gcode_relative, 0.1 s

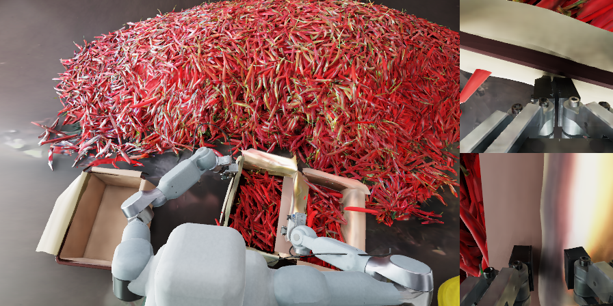R 245 -313 193, 23 3 -97, -7 -100 -5, 21. L 500 -36 163, 6 -46 -88, -99 -13 0, 2. Camera 33 -37 1537, 40 3 -92, 10 -99 2

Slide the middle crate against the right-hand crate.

T1 G91 G1 X1.3 Y-4.3 Z0.4 A0.0 B0.0 C0.0 S17.3
T2 G91 G1 X0.6 Y-3.0 Z1.5 A-0.2 B-0.1 C-0.1 S3.0
